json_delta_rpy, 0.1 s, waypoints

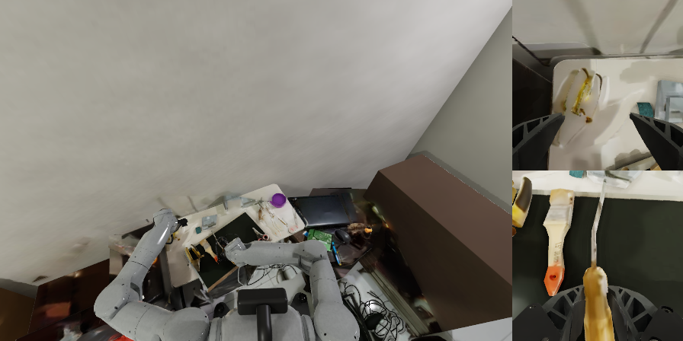R 394 158 53, 37 30 -88, 63 -77 1, 23. L 517 440 120, 41 15 -90, 35 -94 0, 73. Camera -69 16 1169, 69 -2 -72, -3 -100 0

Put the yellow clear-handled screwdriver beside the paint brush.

{"right": {"position": {"x": -2.0, "y": -0.2, "z": -11.9}, "rotation": {"roll": -0.1, "pitch": 0.1, "yaw": -0.2}, "grip": 0.00}, "left": {"position": {"x": 0.4, "y": 0.6, "z": -0.3}, "rotation": {"roll": 0.2, "pitch": -0.2, "yaw": 0.0}, "grip": 0.93}}
